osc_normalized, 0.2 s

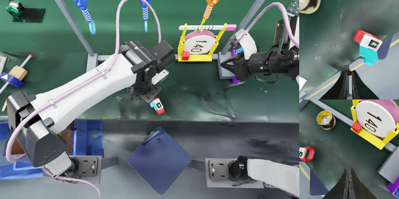R 343 -235 205, 38 53 -76, 65 -74 -19, 0. L 253 34 141, 1 -1 -100, -64 -77 0, 6. Camera 55 3 715, 30 2 -95, 2 -100 -2

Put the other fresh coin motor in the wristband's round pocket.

[0.000, 0.000, 0.000, 0.000, 0.000, 0.000, 1.00, 0.018, -0.175, -0.095, 0.004, 0.003, -0.296, 0.96]
